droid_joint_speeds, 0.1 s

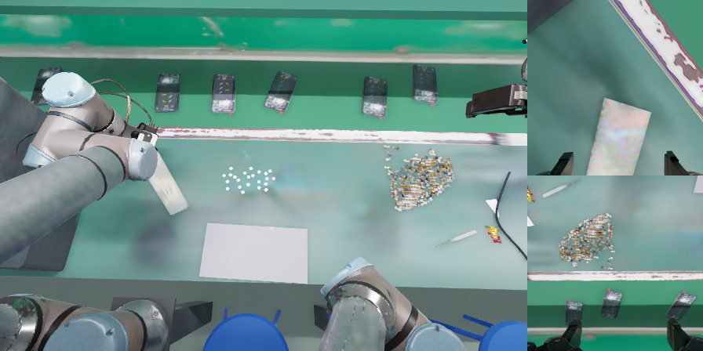R joints 45 -127 111 -95 -70 -40, 374 -367 425, 48 -1 -88, 1 100 0, 87. L joints 81 -85 127 -135 -92 121, 450 357 72, 3 -5 -100, 77 -63 6, 88. Camera 104 -7 765, 40 1 -92, 2 -100 0

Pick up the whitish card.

[0.00, 0.00, 0.00, 0.00, 0.00, 0.00, 0.00, -0.02, 0.10, 0.00, -0.09, 0.03, 0.23, 0.00]
